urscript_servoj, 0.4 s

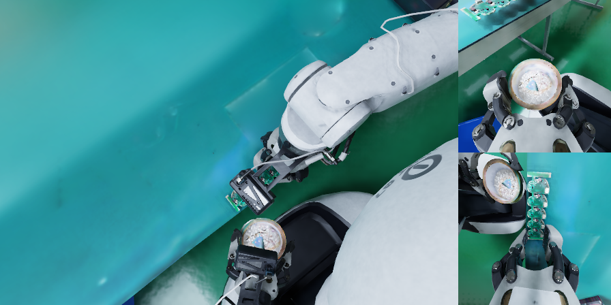R joints -36 -60 4 -108 -44 -14 70, 249 6 23, -2 29 -96, 100 7 0, 32. L joints 117 -66 -62 -85 98 -8 26, 166 89 -67, 63 -67 -39, -73 -68 0, 96. Camera 166 170 856, 18 -14 -97, -61 -79 0
servoj([-0.6348, -1.0464, 0.0618, -1.8808, -0.7718, -0.2409, 1.2160]) # right
rq_move(188) # right
servoj([2.0477, -1.1514, -1.0761, -1.4797, 1.7070, -0.1423, 0.4574]) # left
rq_move(52) # left

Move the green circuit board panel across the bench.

servoj([-0.5896, -0.9734, 0.0438, -1.8960, -0.7445, -0.2734, 1.1677]) # right
rq_move(217) # right
servoj([2.2039, -1.0502, -1.1347, -1.7569, 1.6637, -0.1393, 0.3520]) # left
rq_move(106) # left
